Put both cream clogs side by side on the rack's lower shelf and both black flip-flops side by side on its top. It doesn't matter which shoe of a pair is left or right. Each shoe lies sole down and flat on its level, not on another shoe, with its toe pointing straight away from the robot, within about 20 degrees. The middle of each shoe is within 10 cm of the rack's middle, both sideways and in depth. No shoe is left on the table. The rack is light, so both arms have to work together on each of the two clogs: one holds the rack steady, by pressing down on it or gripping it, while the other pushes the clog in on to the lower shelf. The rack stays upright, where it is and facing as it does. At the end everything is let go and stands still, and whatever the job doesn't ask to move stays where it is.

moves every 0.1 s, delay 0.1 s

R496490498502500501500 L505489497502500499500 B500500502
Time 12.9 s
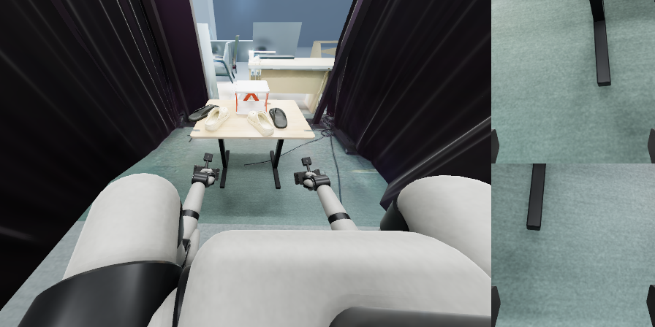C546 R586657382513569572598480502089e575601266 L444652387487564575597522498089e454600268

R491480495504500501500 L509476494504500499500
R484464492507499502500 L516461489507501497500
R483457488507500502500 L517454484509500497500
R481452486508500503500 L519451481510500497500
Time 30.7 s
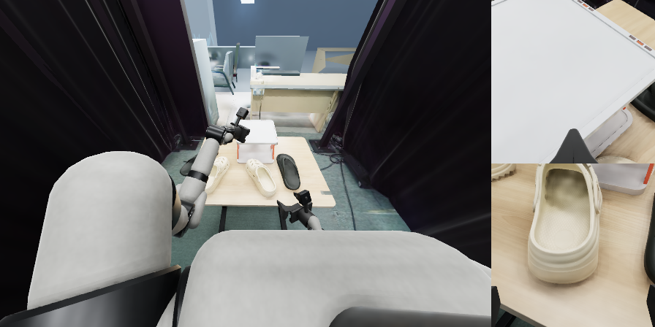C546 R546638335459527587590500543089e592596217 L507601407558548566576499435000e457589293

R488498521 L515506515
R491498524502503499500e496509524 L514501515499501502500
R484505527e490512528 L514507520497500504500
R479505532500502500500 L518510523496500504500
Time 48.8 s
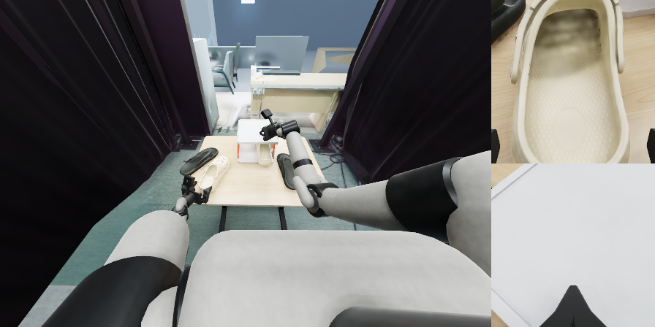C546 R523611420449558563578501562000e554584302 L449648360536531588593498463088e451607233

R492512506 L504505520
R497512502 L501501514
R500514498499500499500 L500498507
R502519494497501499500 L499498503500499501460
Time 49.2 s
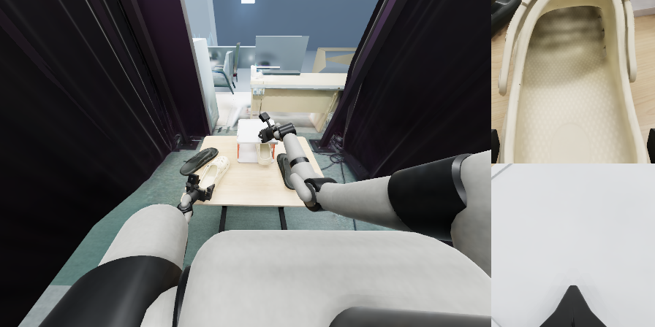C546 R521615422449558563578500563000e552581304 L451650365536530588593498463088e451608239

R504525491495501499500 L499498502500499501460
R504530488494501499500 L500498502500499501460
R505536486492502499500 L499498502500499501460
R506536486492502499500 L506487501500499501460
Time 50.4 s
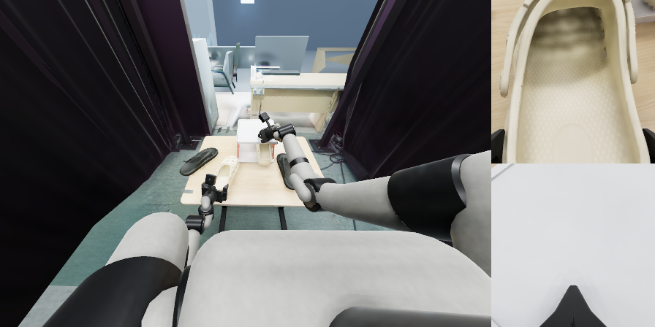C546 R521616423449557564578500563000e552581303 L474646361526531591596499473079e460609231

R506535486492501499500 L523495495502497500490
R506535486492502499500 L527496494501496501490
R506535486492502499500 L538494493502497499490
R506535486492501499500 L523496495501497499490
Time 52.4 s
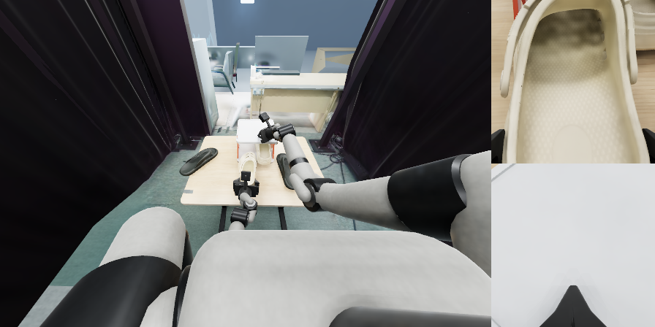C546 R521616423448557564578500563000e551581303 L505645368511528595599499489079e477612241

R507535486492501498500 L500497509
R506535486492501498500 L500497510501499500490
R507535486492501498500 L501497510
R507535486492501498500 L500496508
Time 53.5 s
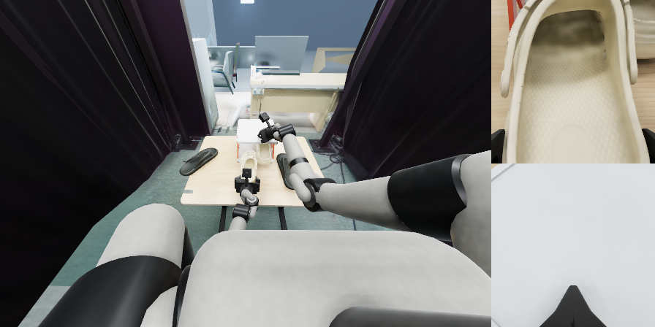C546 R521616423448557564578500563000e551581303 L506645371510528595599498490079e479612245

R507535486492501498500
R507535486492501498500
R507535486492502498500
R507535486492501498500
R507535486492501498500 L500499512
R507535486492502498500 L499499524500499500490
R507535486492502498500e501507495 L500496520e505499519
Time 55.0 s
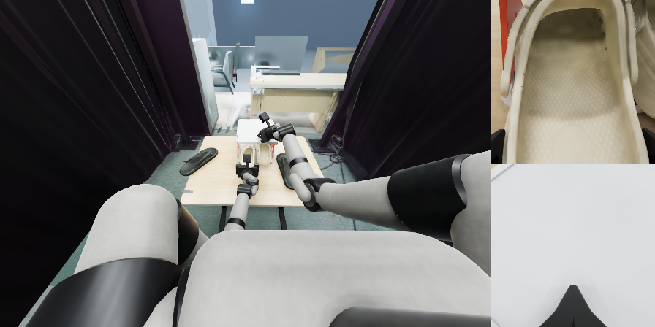C546 R521616423448557564578500563000e551581303 L505646398506529596600500494078e486607272

R507535486492502498500 L503502519
R507535486492501498500 L502501521
R507535486492501498500 L503498514
R507535486492501498500 L502498511
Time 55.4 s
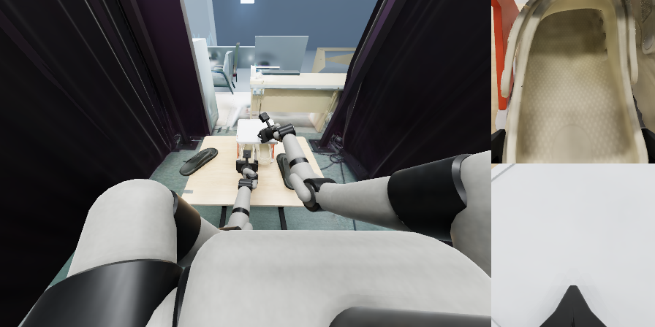C546 R521616423448557564578500563000e551581303 L505647405505529596600499495078e491603279

R507535486492502498500 L502500511499501500490e508491513
R507535486492502498500 L501498513e509489514
R507535486492501498500 L501499510
R507535486492501499500 L501499508
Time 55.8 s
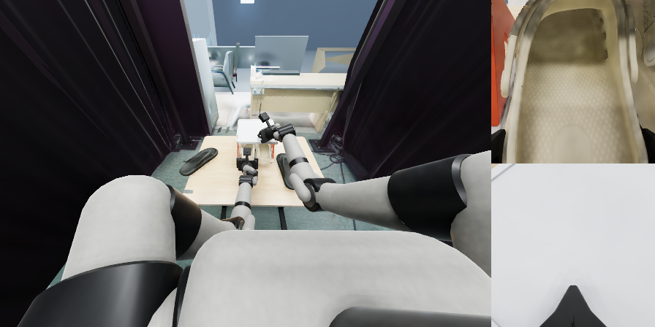C546 R521616423448557564578500563000e551581303 L506647409506529595600498494078e493599285

R507535486492501498500 L500498509
R507535486492502498500 L500498509
R507535486492502498500 L500498508
R507535486492501498500 L500498505500501501514
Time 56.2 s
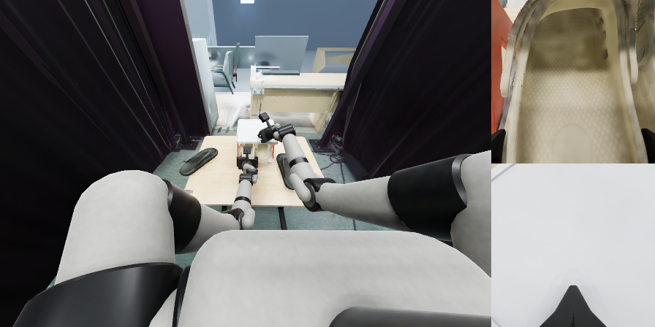C546 R521616423449557564578500563000e551581303 L506647412506529595600498494078e493596288

R506535485492501499500 L501498503500501501511
R507535485492501499500 L501499501500501501510
R507535486492501498500
R507535486492501498500 L501504498
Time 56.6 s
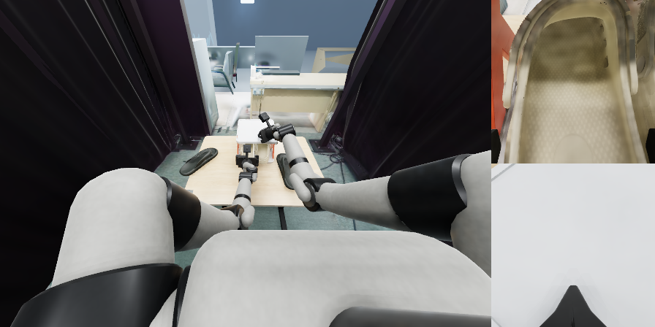C546 R521616423449557564578500562000e551581304 L506645414506528596600499494087e492595290

R507535485492501499500 L501504498
R507535485492501499500 L501504498
R507535486492501499500 L501503498
R507535486492501498500 L500502499
R507535485492501498500
R507535486492501499500
R507535485492501499500
R507535485492501499500
R507535486492501498500
R507535486492501498500
R504522491495501499500 L500495493500505500500
R501509496498500499500 L500490487500511500500
R500492495499500499500 L493485477500516499500
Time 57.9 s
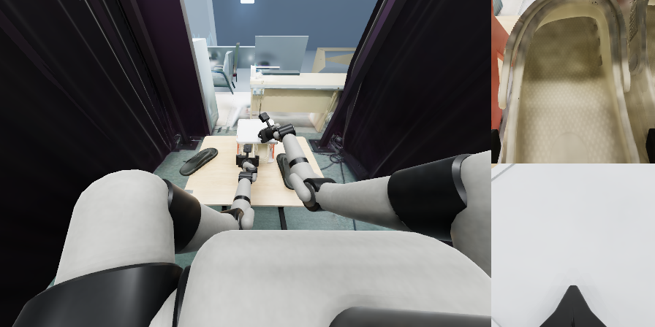C546 R521616423449557564578500562000e551582303 L507643412511528595599500488087e491598287

R499476495500500499500 L486485471498518499500
R508476485500502499540 L478484472498515500500
R513480477501505499540 L476485476498512501500
R514493475499505499540 L482487483498509501500
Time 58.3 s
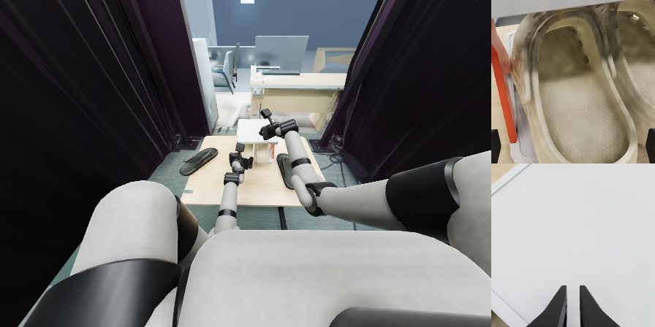C546 R523608419451557566580500560018e553585301 L500636403531530590595500468087e482607273

R518510474497506499540 L476493487497507501500
R520511472498507499540 L469497488496505501500
R521509471500508499535 L462497488495505503500
R513508480500506499519 L478497491497504502500
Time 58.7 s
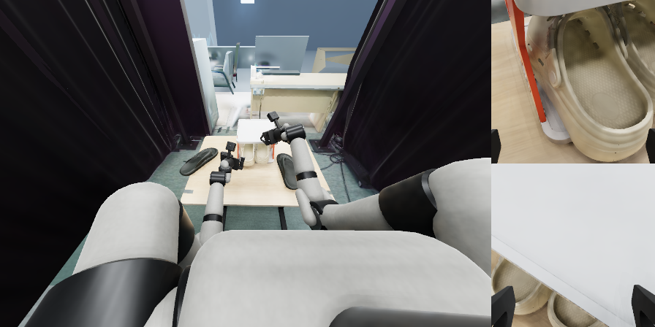C546 R532609407459559569586501551082e556595291 L487634398538536585591501458087e473608268

R513510479499506499507 L478495493497504501500
R516507475499507500500 L473494491496505501500
R521507471499508499500 L464493490496505503500
R515509479498505499500 L475493494498504502500
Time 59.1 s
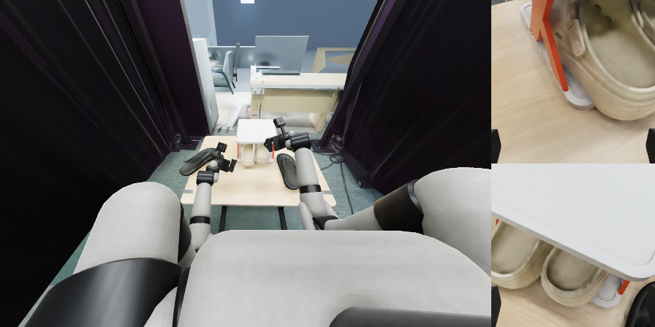C546 R540612398466560572591501542088e556601282 L476634394541543580589502454087e465608267

R513509480499505499500 L479492494498505501500
R516507476500507500500 L474492492496506501500
R520510471499508499500 L464491491496505503500
R513512478498505500500 L476491495498504502500
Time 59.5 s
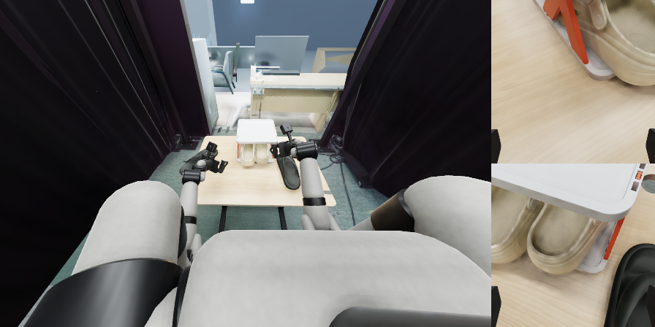C546 R545615391472561574594501535088e557605275 L466633391544548576586501449087e458607266

R514510480499505499500 L480492494498505501500
R518508477500507500500 L474493492496506501500
R522510472499509499500 L463492491495505503500
R516512479498506500500 L475493495497504502500
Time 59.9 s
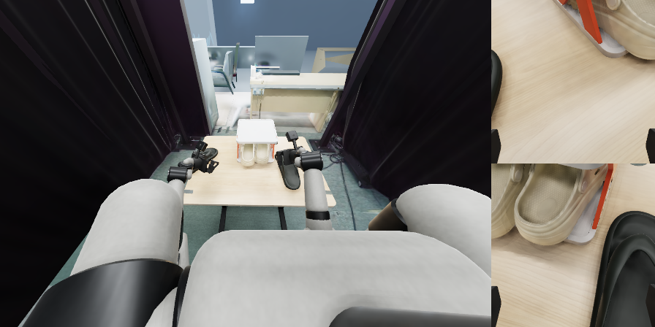C546 R551619382477561576596501528088e556609266 L455631388547552571583502444087e451604266

R517510480499506499500 L479495494497504501500
R519509477500507499500 L473496491496505501500
R521510474500508499500 L466494491496505503500e474484500
R517511479499506500500 L474492495498504503500
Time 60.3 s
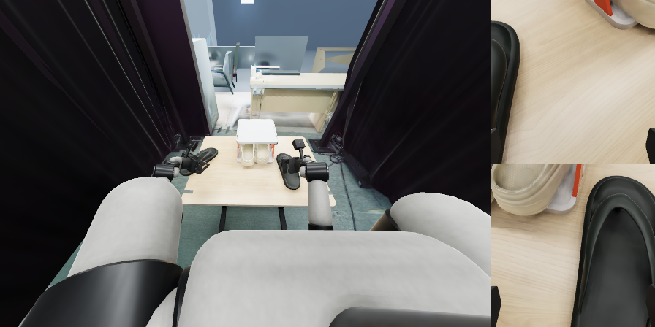C546 R559625372486564576598501518088e554611257 L441630385549559565580501439087e443600266

R513506485500505500500 L483493496498504501500
R512503488501505499500 L487496496498504500500
R511502489501504499500 L485496496498503500500
R509502490500503500500 L488494498
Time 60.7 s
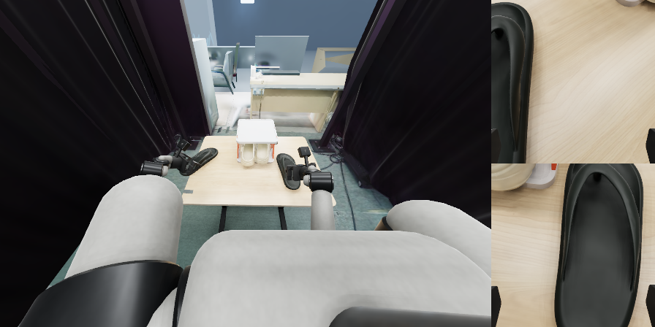C546 R563628367490564576599501513088e553612251 L436630383550562561577500436087e438596267

R507500493501503500500 L492494498499502500500
R505499495 L494495498
R505500495501503500500 L494495499500502500500
R506499495 L494495499500502500500
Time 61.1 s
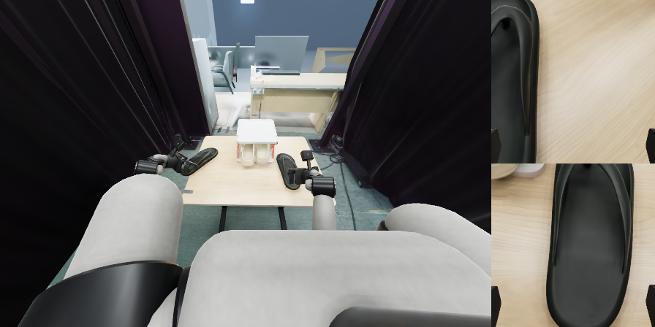C546 R565629363492565576600500510088e552613248 L432629382550563559576500435087e435595267

R505498495501502500500 L494496499
R505498496 L495495500500502500500
R502497498 L498495500
R501497500 L501495501
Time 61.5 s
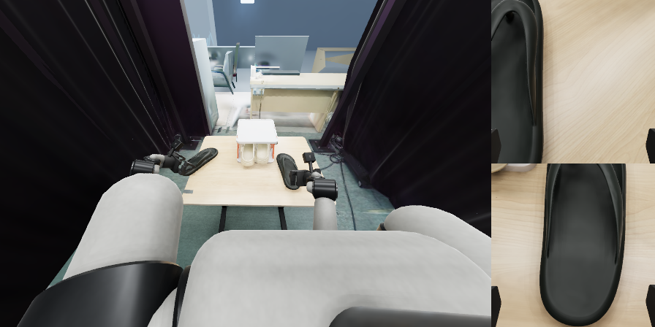C546 R567630362494565576600500508088e551613246 L429629381551564558575500434087e434593267

R500496501 L502496501
R500496501 L502496501
R500497501 L502496501
R500497501 L502496501
R500498500 L501497500
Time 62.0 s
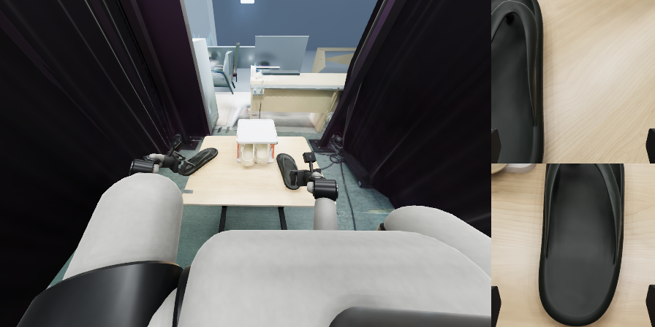C546 R567630362494564576600500508088e551613246 L429629382551564557575500433087e434593267

hold
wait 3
B506500500
B510501500
B515501500
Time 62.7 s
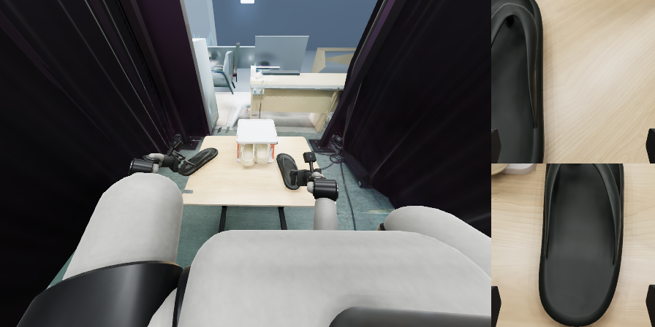C546 R567629362494564576600500508088e551613246 L429628382551564557574500433087e434593268

B518501500
B519501500
B519501500
B519501500
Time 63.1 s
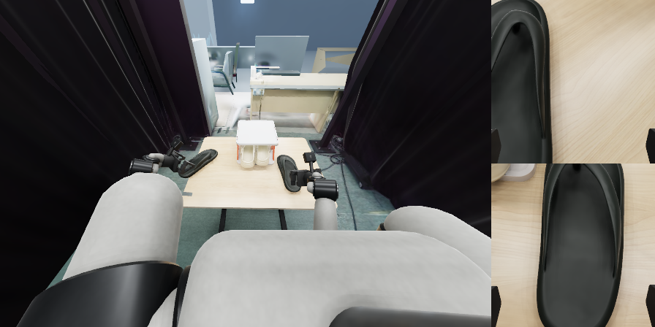C546 R564629359493564576600500509088e550612243 L426628377550564558576500435087e433592263

B519501500
B519501500
B519501500
B519501500
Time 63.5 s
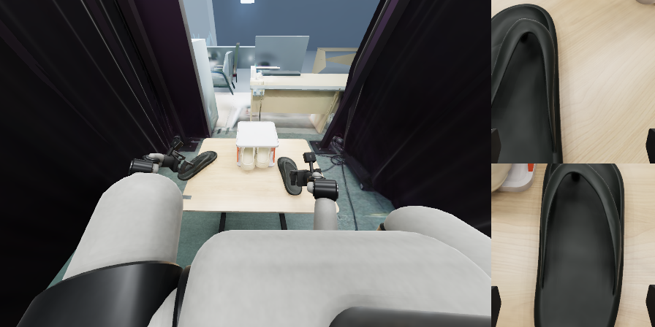C546 R565630355493564576600500508088e550613239 L427628374551564558575500434087e432593260

B519501500
B519501500
B519502500
B519502500
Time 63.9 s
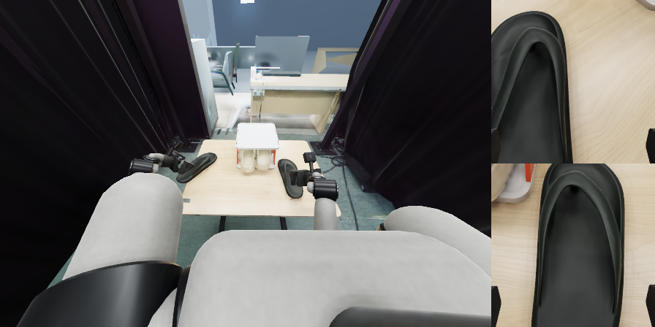C546 R563627361494564576600500507088e546610245 L425625381552564557574500433087e429590267

B519502500
B519501500
B519501500
B519501500
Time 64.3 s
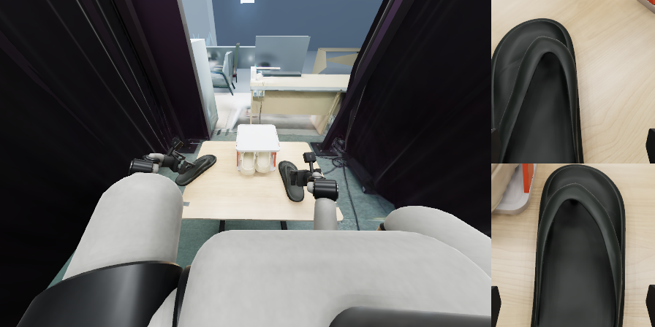C545 R566629362494564576600500508088e550612246 L428628381551564558575500434087e433593267

B519501500
B519501500
B519501500
B519501500
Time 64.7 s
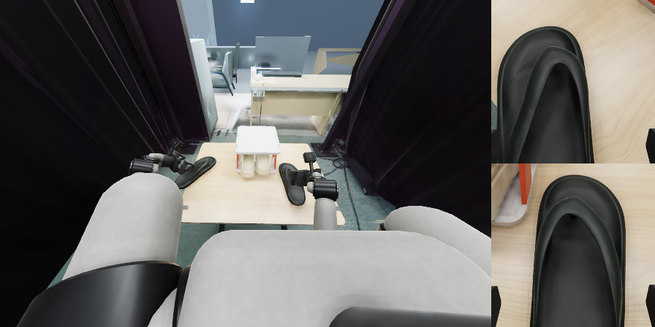C545 R562627359494564576600500508088e546610243 L424626379551564557574500433087e429590265

B519502500
B519502500
B514502500
B509501500
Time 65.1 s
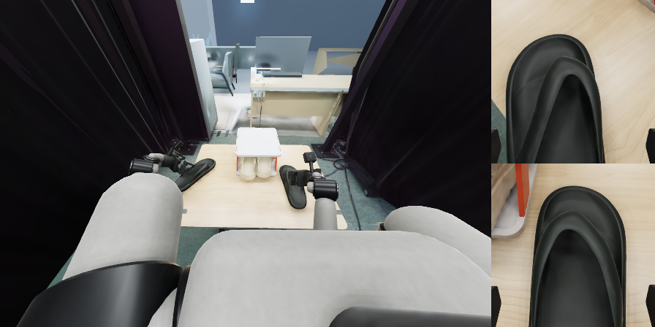C546 R566629359493564576600500509088e551612242 L428627378551564558575500434087e434592263

hold
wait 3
Re501500501
R499500502e506500500
R498500503501500500500e513500500
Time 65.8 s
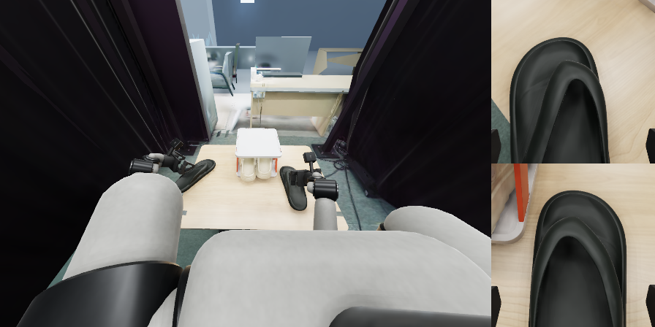C546 R566629358493564577600500508088e552612242 L428627376551564558575500434087e434592262

R498500503e520500499
R500502502501499499500e525499498
R500502502e529498498
R501504499e531497499
